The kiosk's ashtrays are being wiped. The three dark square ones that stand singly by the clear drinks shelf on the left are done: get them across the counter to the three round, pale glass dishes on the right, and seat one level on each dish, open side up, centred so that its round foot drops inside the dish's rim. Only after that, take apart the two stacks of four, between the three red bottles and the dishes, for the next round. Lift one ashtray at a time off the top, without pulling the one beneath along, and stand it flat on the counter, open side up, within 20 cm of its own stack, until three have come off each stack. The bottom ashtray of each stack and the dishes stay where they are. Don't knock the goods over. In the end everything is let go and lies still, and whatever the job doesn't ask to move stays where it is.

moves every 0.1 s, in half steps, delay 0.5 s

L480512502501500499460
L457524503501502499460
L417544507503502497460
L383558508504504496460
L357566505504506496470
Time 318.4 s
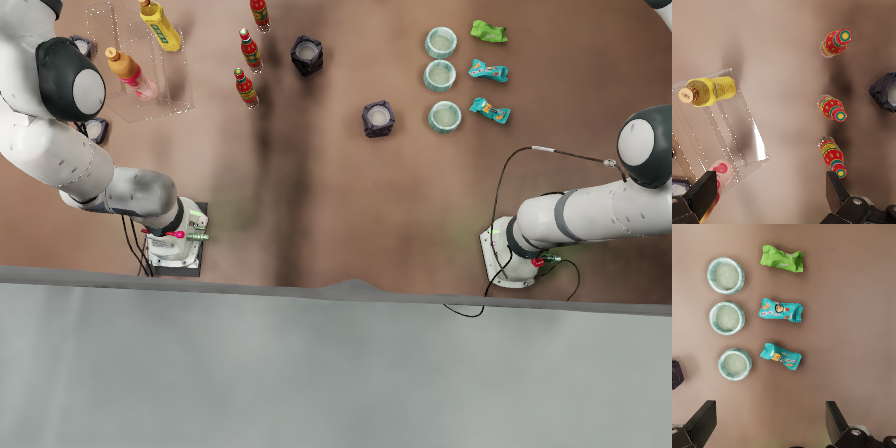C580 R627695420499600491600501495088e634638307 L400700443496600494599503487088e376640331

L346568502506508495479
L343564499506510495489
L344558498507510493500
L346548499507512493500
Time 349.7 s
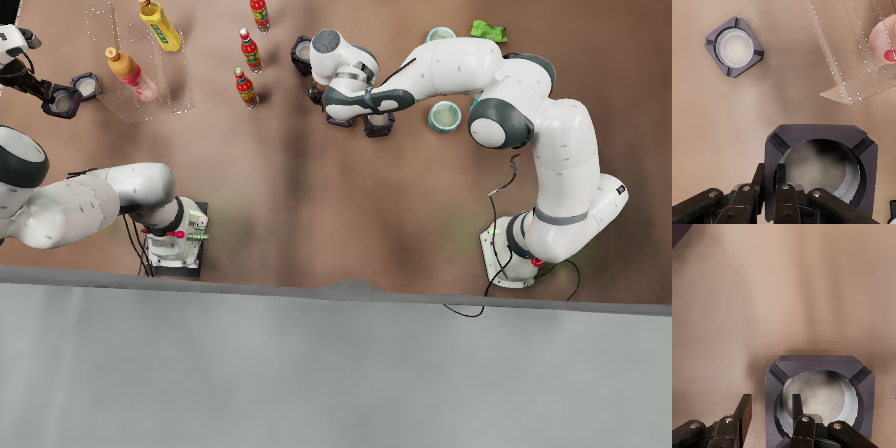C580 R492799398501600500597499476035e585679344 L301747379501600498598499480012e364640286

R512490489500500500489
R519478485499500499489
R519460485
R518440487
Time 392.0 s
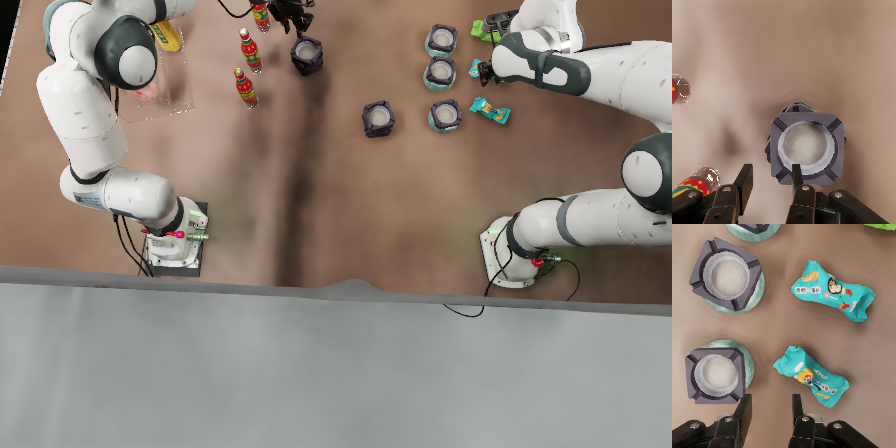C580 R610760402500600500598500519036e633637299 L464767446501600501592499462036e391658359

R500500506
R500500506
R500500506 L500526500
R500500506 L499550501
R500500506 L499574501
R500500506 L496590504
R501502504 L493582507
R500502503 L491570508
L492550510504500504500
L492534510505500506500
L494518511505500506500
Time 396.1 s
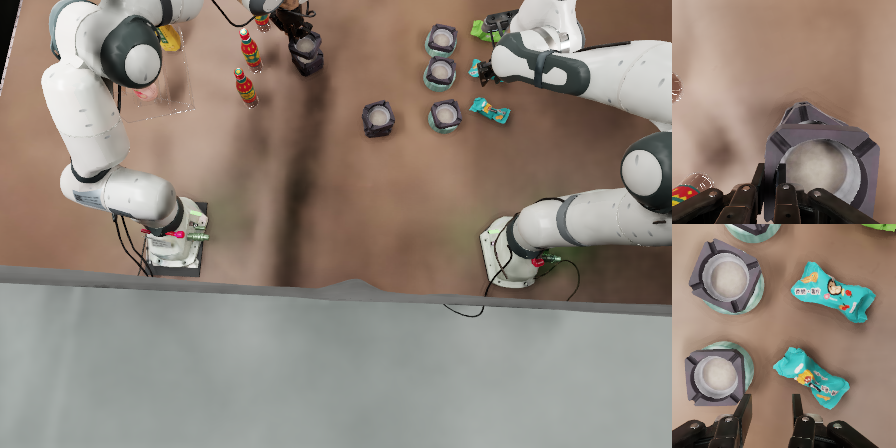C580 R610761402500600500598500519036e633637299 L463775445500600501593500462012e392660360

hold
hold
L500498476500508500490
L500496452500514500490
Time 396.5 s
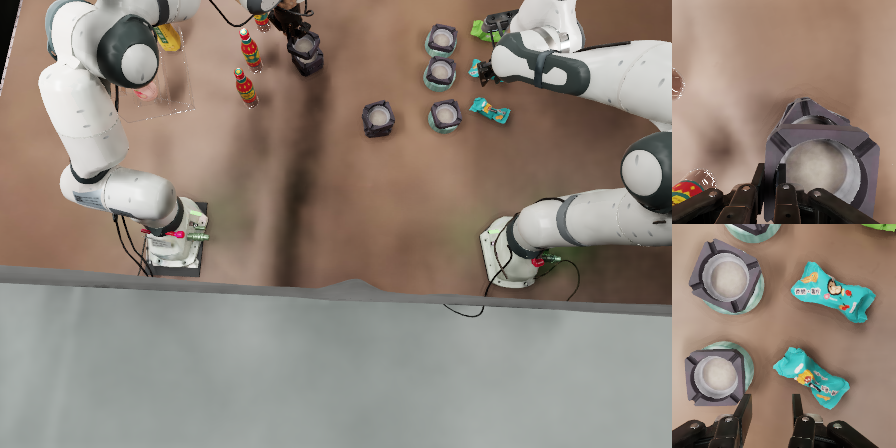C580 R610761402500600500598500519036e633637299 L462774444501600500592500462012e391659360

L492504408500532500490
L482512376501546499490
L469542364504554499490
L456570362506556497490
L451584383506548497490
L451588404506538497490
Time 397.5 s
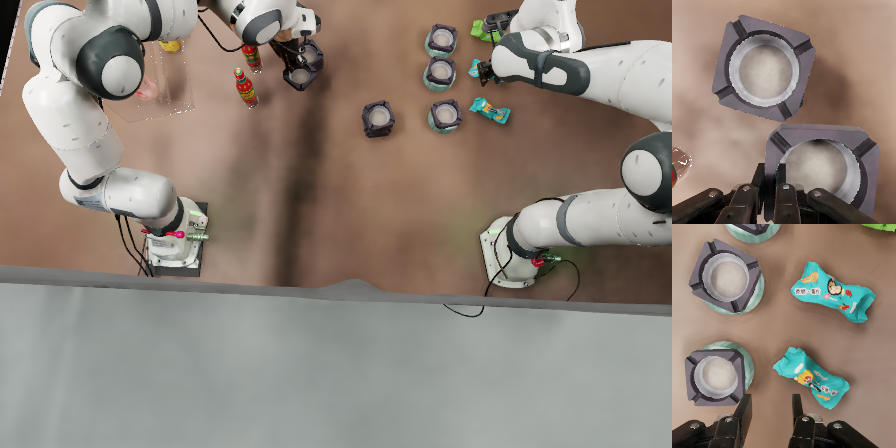C580 R610761402500600500598500519036e633637299 L460781421500600498577499436012e389651351

L508538515507504496490
L513536518507502496490
L516528515504500496490
L518520514
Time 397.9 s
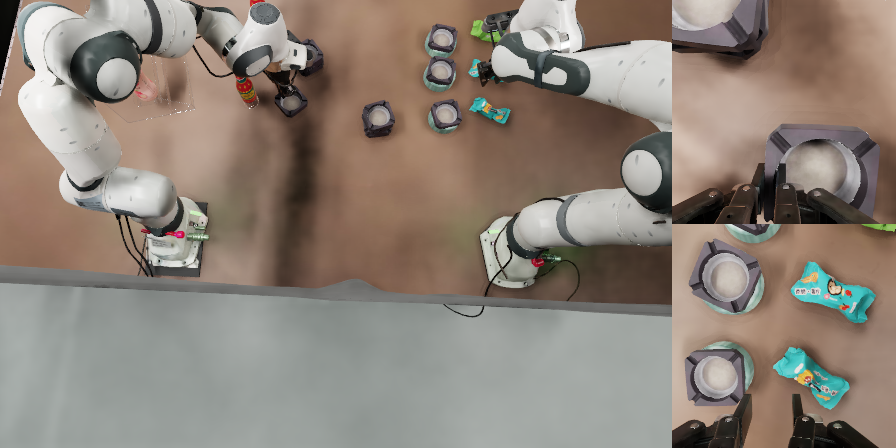C580 R610761402500600500598500519036e633637299 L454793408499600497568498426012e388650350

L519514515506500497490
L520510517506500497490
L520510517506500497490
L520510517506498497490
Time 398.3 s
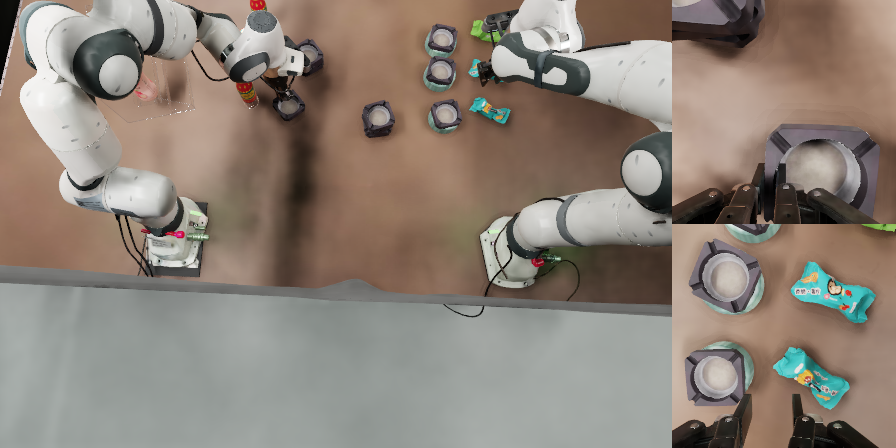C580 R610761402500600500598500519036e633637299 L452797408499600498566499425012e388651351

L518508514506498497524
L514506512503498497524
L504490502501500499523
L493474493500500500514
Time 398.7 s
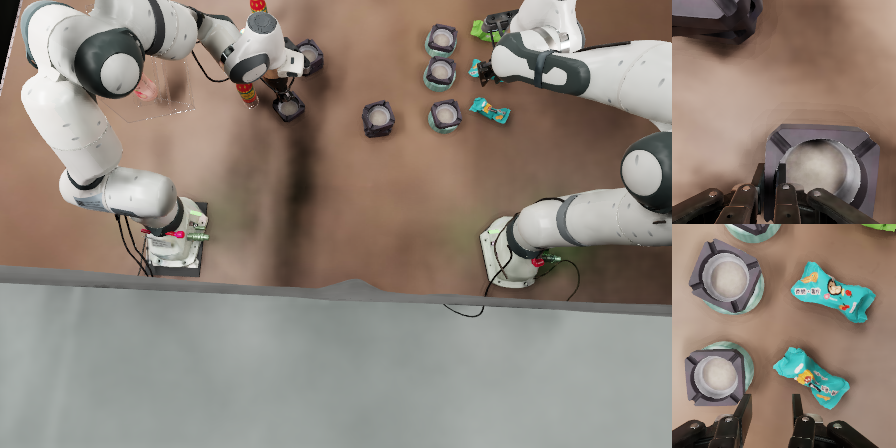C580 R610761402500600500598500519036e633637299 L452798408500600498566499425012e388652352

L497438500500500500505
L505404506
L535376539499508501500
L557362567498514504500
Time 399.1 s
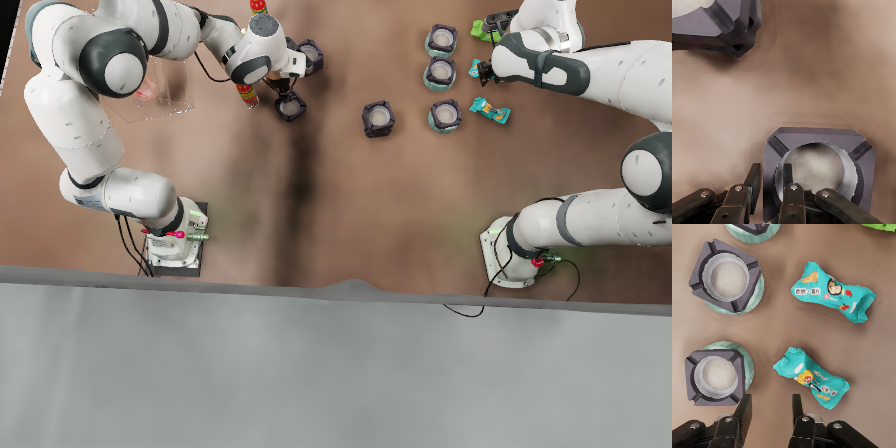C580 R610761402500600500598500519036e633637299 L454799409501600500566500425026e389652352

L584376594496520504500
L604398606494522503500
L603434596490520501500
L595466584489518499500
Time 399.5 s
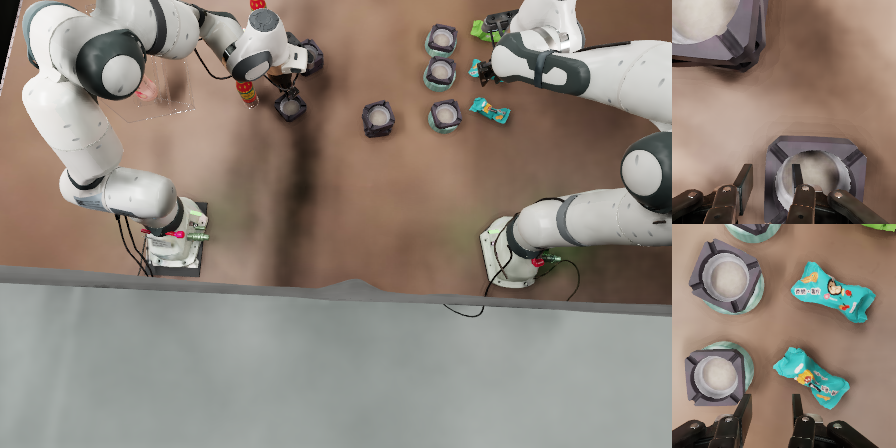C580 R610761402500600500598500519036e633637299 L457793411502600501567500425036e389651351

L562494554490514501500
L532506533490510501500
L509508513491506502500
L497500503493506504500
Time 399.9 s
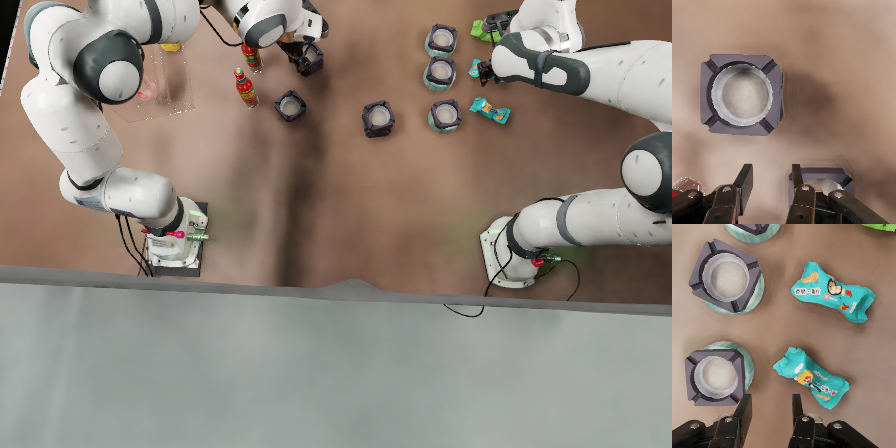C580 R610761402500600500598500519036e633637299 L468773426501600505561503421036e390651350

L493494498496506504500
L493490495496506504500
L496490496497504503500
L497494494
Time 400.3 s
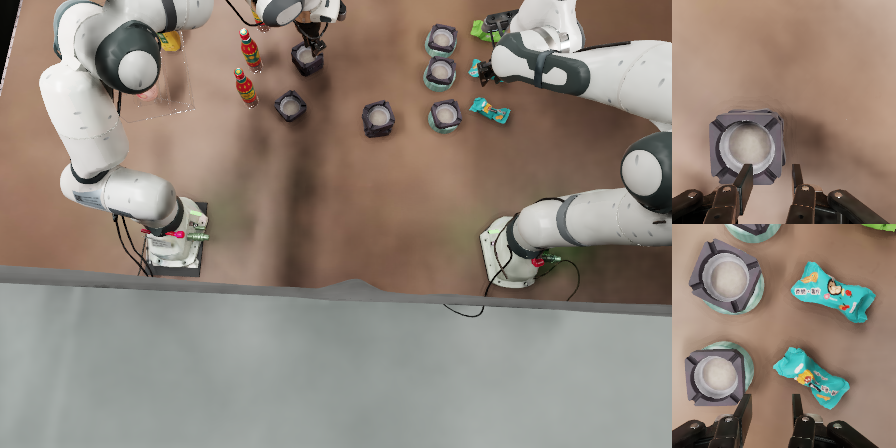C580 R610761402500600500598500519036e633637299 L478771435502600503558501418036e394658358

L497498494
L497500494
L499500496
L500500494
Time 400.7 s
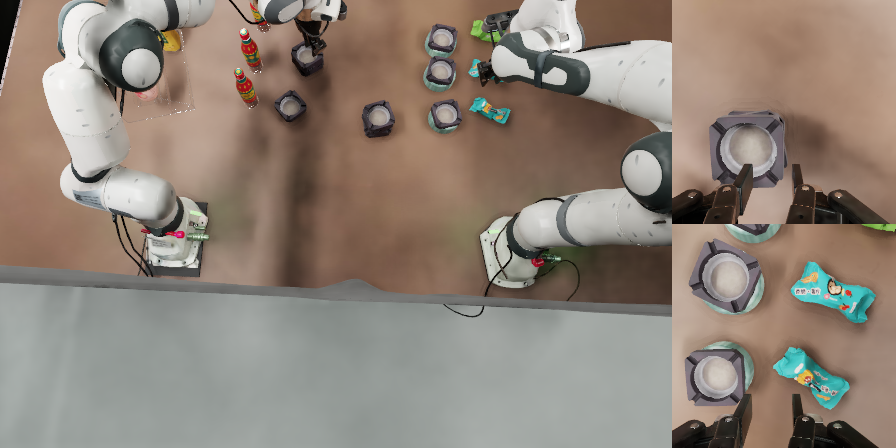C580 R610761402500600500598500519036e633637299 L478772435501600501556500417036e395660360

L500500494
L500524494
L502550496
L502576496499498499500
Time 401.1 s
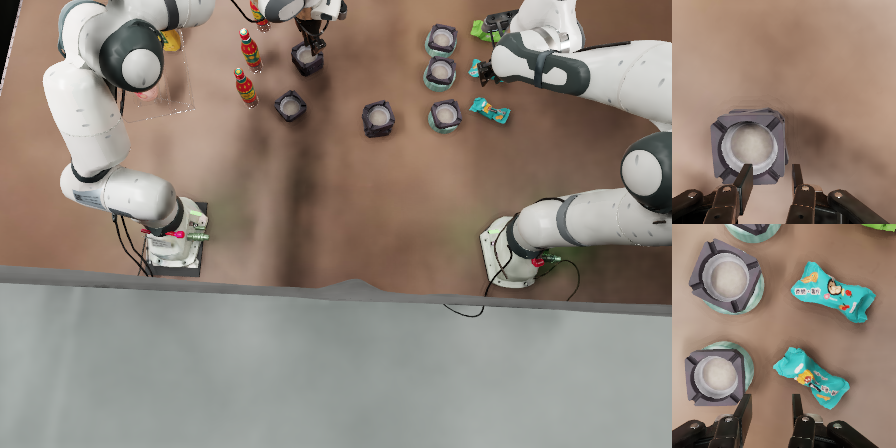C580 R610761402500600500598500519036e633637299 L478771435500600501555501417036e395660360

L504594502500496497500
L505592506
L507580510504496499500
L507560510507494499500
L508544512507494499500
L508526515508496500500
L506514513508496500500
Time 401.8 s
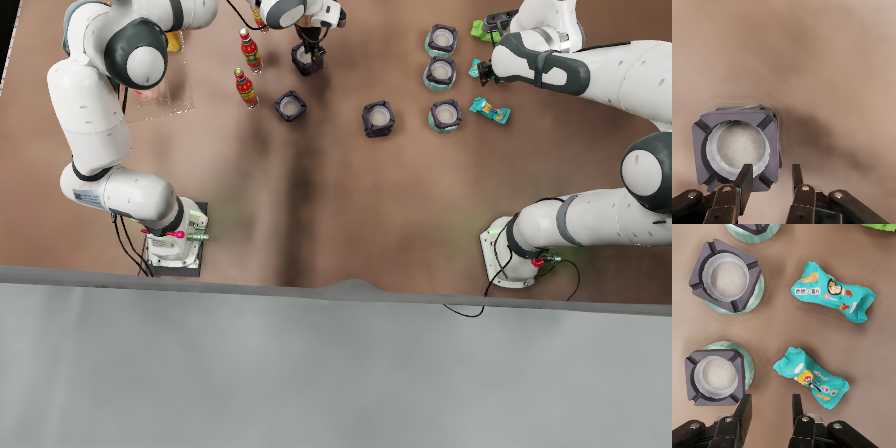C580 R610761402500600500598500519036e633637299 L477780433500600498555498417036e395662362

L506508516509496498500
L506506516509496498500
L506506516509496498500
L505506514507496499500
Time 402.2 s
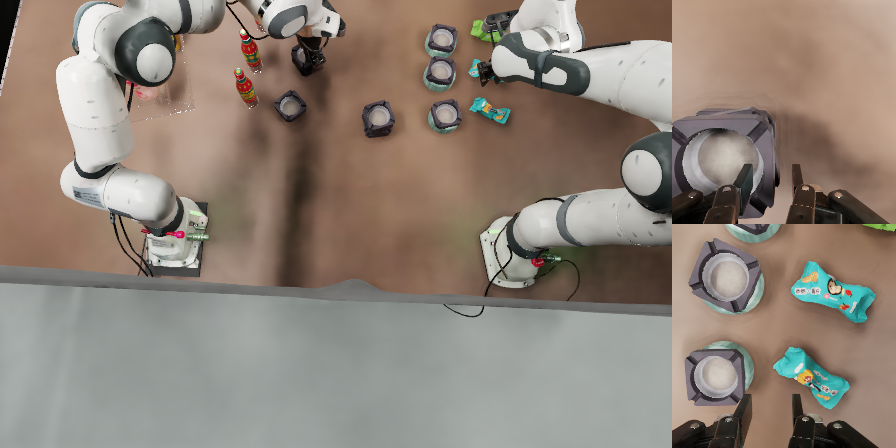C580 R610761402500600500598500519036e633637299 L477788433500600496556497417036e397666365

L504508510506498500465
L503508506503498500465
L501506501503498500468
L501502501501500499478
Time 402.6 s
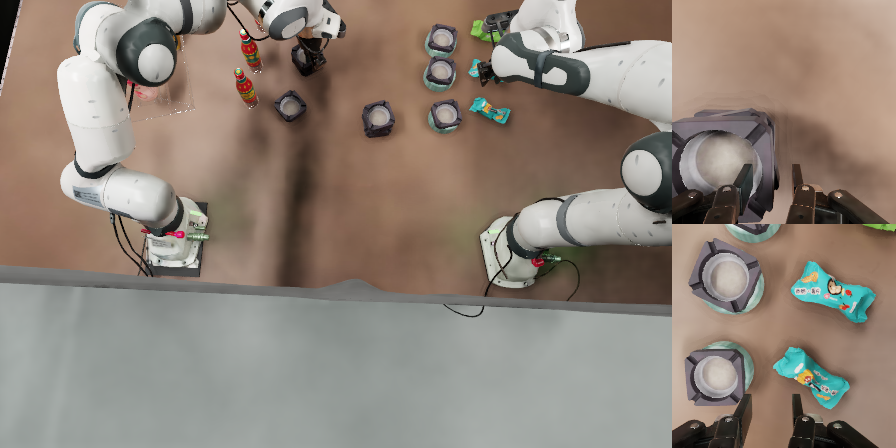C580 R610761402500600500598500519036e633637299 L477789433500600497556497417036e397667365

L497500497500500500487
L495500494500500500488
L489494488500500500488
L485488484
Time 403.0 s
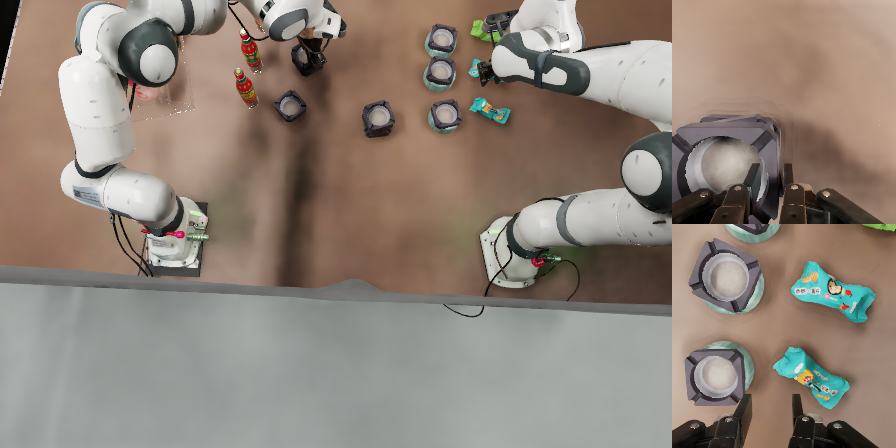C580 R610761402500600500598500519036e633637299 L478790434501600500557499418018e398667365

L484476482
L483464481
L485438486
L488414489
L488422487
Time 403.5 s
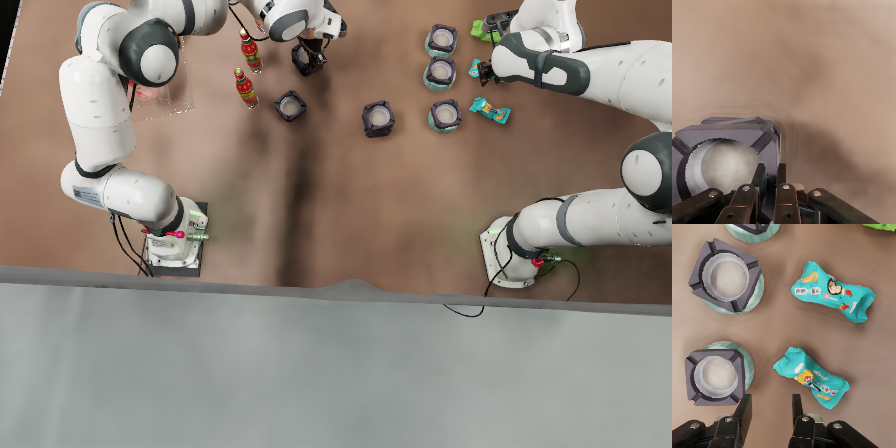C580 R610761402500600500598500519036e633637299 L478790435501600500558500418012e398667365

L485440481
L486462478493502501490
L484480477491502502490
L485488481493502501490
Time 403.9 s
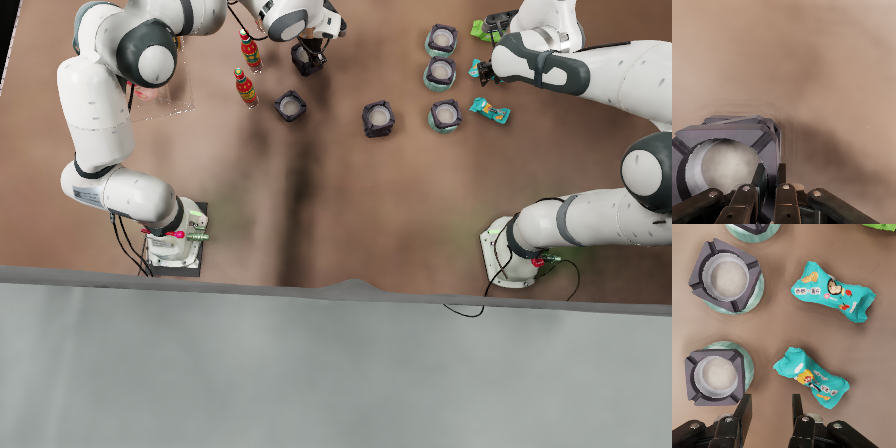C580 R610761402500600500598500519036e633637299 L478787435501600502557501418012e397665364

L489492488
L495494494
L499496499
hold
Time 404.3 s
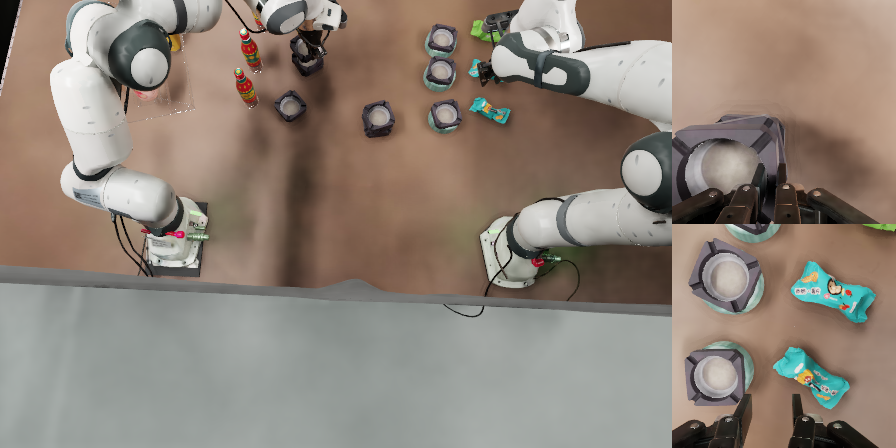C580 R610761402500600500598500519036e633637299 L478780435501600503558502419012e396662361

hold
hold
hold
hold
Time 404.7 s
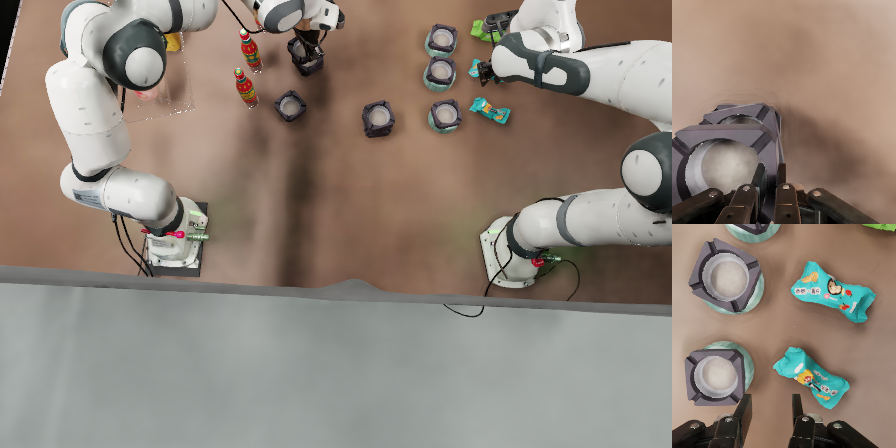C580 R610761402500600500598500519036e633637299 L476779433501600500558500418012e395661361

L525506501500504500490
L548510500500510500490
L595512498500522500490
L635516500500534500490
L660540504500542500490
L668564510501546501490
L645586517501538501490
L621600523500528500490
